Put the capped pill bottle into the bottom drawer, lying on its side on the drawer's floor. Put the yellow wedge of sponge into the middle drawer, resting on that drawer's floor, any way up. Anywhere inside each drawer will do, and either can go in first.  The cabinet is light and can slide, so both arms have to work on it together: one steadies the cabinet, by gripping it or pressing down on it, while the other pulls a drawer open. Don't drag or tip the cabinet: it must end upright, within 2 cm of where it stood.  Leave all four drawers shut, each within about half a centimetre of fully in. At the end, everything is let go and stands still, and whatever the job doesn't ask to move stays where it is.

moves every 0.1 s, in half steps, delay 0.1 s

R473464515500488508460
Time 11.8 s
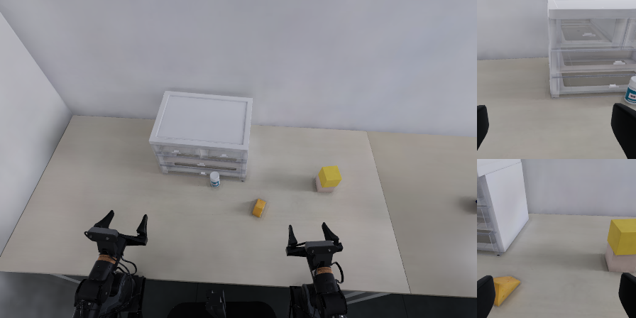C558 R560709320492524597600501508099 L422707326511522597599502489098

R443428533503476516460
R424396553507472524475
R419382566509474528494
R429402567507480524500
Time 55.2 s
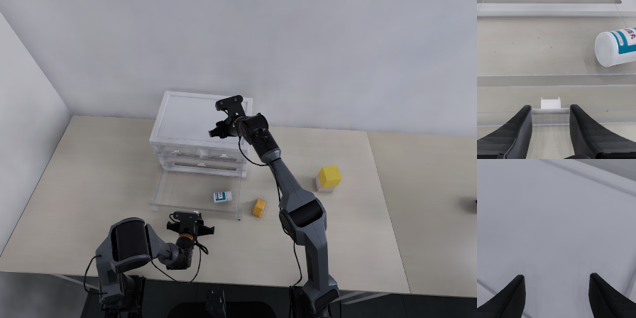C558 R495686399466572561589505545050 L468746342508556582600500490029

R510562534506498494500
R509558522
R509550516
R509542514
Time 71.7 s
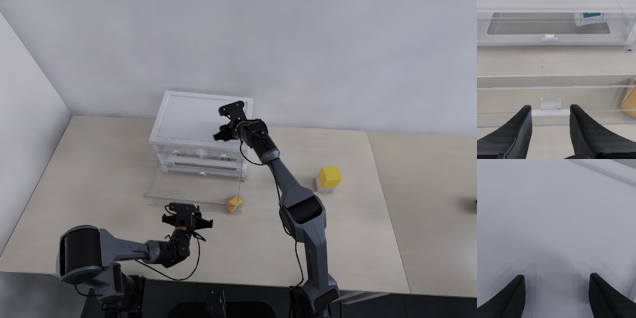C558 R498696404468571563590501545050 L467729342508557581599501490029

R498540498 L503500524
R500538494496498496500 L504500538
R500538494494498494500 L506500542
R500538492492498494500 L508498542
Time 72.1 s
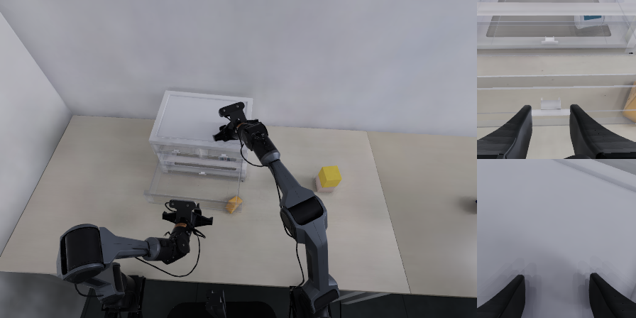C558 R497696405467568565589501545050 L467729345508557581599501490029

R500538492492500494500 L506500536
R502538492492500494500 L505500532
R500538492492500494500 L505500522
R500536492492500494500 L505500520
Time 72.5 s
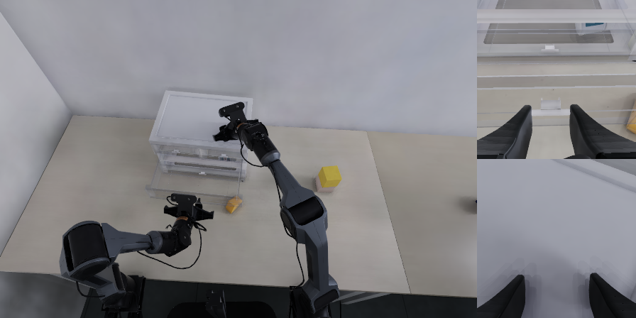C558 R497696405467568566589501545050 L468729350508558581599501490029

R502534492492500494500 L505500522
R502532494492498494500 L505500524
R502532494492498494500 L505500526
R502532492492498494500 L505500520
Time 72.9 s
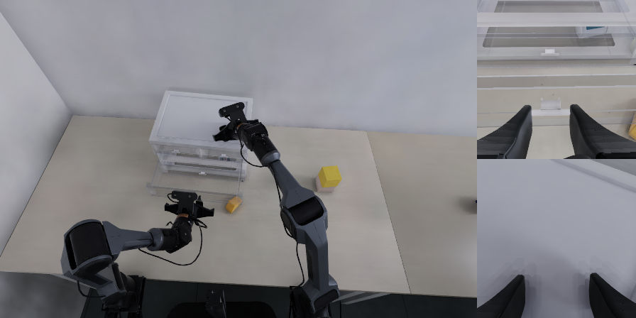C558 R497696405467568566589501545050 L468729352508558581599501490029

R502530494492498494500 L505500514
R500530494492498494500 L504500510
R502532494492498494500 L504500508
R502530494492498494500 L504500510
R502530494492498494500 L504500510
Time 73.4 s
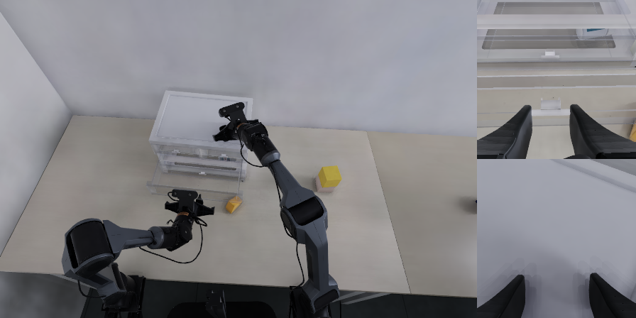C558 R497696405467568566589501545050 L468729353508558581599501490029

R502530494492498494500 L504500506
R502530494492498494500 L502500504
R500530494492498494500
R502530494492500494500
